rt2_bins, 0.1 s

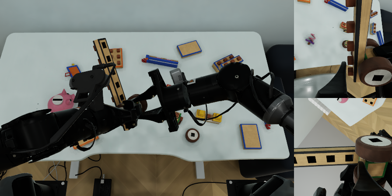R 191 25 354, -6 88 -48, -77 -35 -54, 31. L 179 60 368, 49 -43 -76, -7 -89 46, 78. Camera -3 6 854, 40 -1 -92, 0 -100 1

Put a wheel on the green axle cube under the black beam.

0 128 128 128 128 128 128 255 128 128 128 128 128 128 55
